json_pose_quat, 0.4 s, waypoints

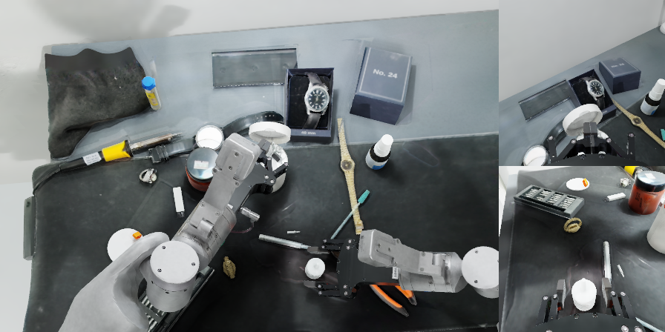R 268 -101 31, 19 87 -45, 98 -21 0, 47. L 432 -30 153, 76 -53 -38, -57 -82 0, 0. Camera 113 21 1066, 31 -3 -95, -10 -100 0
{"right": {"position": [0.268, -0.101, 0.031], "rotation": [0.331, -0.664, -0.533, -0.408], "gripper": 0.047}, "left": {"position": [0.432, -0.030, 0.153], "rotation": [0.166, 0.793, -0.249, 0.530], "gripper": 0.000}}

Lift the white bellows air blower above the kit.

{"right": {"position": [0.269, -0.099, 0.032], "rotation": [0.328, -0.663, -0.534, -0.409], "gripper": 0.014}, "left": {"position": [0.424, -0.042, 0.179], "rotation": [0.279, 0.792, -0.251, 0.481], "gripper": 0.046}}
